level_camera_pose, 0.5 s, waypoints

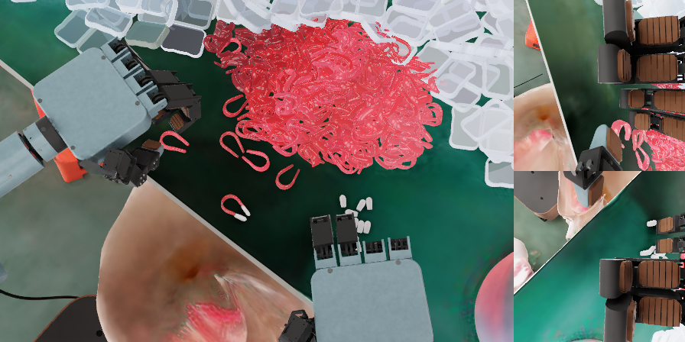R 94 740 117, 5 100 -6, -35 -4 -94, 88, tips -74 -61 116, -100 -163 117, -75 -174 114, -14 -82 62, 5 -92 53. L -102 727 307, 18 98 2, 53 -11 84, 17, tips -70 82 100, -72 116 108, -44 110 99, -12 82 61, 8 92 52. Camera 756, 1 94 33, 100 -1 0
R524685279505600494465496406088t500500500i500500500m500500500r500500500l500500500 L474682327518598502553489584017t500500500i500500500m500500500r500500500l500500500

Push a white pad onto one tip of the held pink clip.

R524685278505600493465496406087t500499499r500500499l500500499 L474682327518598502553489584015t499500500m500499500l500500501
